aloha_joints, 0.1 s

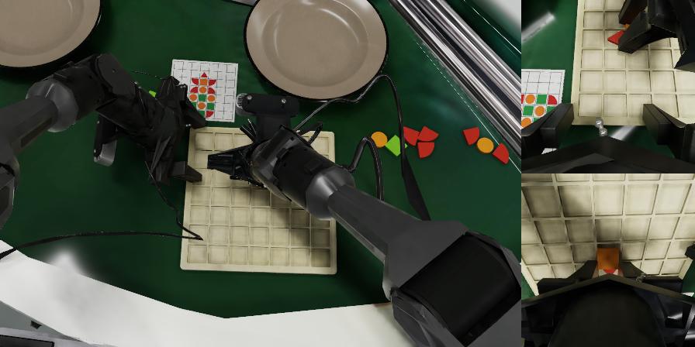R joints 45 118 -75 -14 36 51, 337 -6 23, 32 9 -94, -10 99 6, 24. L joints -14 116 -66 -44 44 -79, 352 99 21, 8 -50 -86, -99 -11 -2, 76. Camera -7 -1 865, 37 0 -93, 12 -99 5
[-0.249, 2.021, -1.159, -0.767, 0.769, -1.378, 0.91, 0.779, 2.067, -1.315, -0.245, 0.626, 0.885, 0.29]

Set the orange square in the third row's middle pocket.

[-0.251, 2.043, -1.144, -0.748, 0.784, -1.394, 0.91, 0.798, 2.067, -1.286, -0.241, 0.646, 0.879, 0.14]
